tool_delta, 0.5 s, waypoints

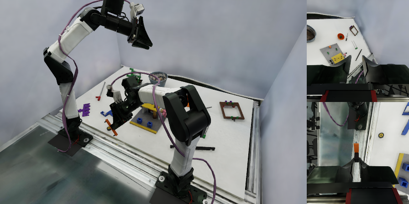R -182 548 500, -78 62 -5, 30 44 85, 14. L -26 250 719, 90 39 19, 39 -57 -72, 39. Camera 692, -1 63 77, 100 1 0

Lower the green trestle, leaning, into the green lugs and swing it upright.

R500500500500500500486 L604327530499516469501
